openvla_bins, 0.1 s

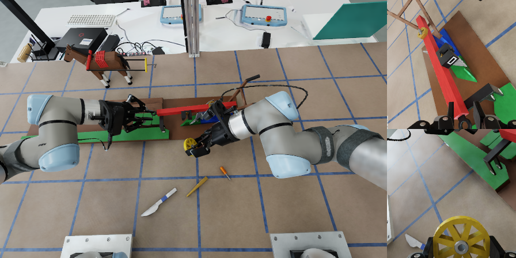R -4 63 570, -71 38 59, 40 -48 78, 66. L -167 -53 620, 72 -1 70, -26 92 28, 27. Camera 696, -5 -41 -91

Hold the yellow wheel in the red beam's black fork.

128 128 128 128 128 128 73 128 128 128 128 128 128 78
